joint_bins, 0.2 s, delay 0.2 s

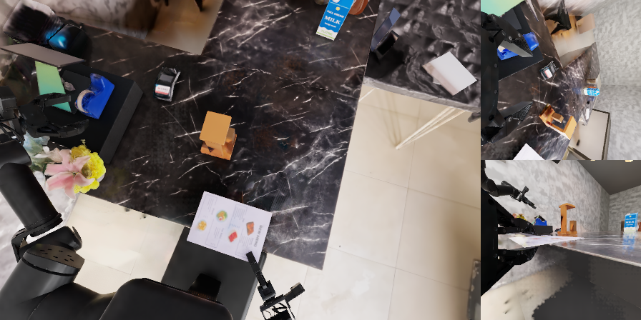R joints 32 -26 20 -72 -78 14 58, 137 -124 6, 65 75 -14, -9 -10 -99, 28. L joints 0 27 54 -101 -16 32 -93, 376 560 296, 73 -37 -57, -46 -89 -1, 103. Camera 251 -36 1038, 21 9 -97, 38 -92 0

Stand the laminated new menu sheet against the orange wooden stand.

131 126 127 123 126 129 125 37 128 128 128 128 128 128 128 255
